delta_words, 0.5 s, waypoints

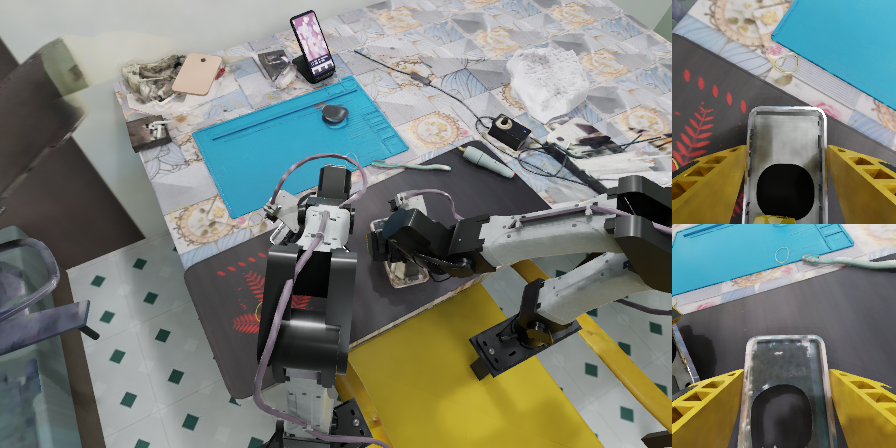R 130 771 449, -28 71 65, 95 12 28, 78. L -71 774 445, -41 84 35, 54 -8 84, 75. Camera 826, 1 85 52, 100 -1 0

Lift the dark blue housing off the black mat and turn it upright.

R left 2 up 1 away 2 tipaway 0 close 12 L left 31 up 38 away 11 tipaway 11 cw 4 tipright 18 close 13
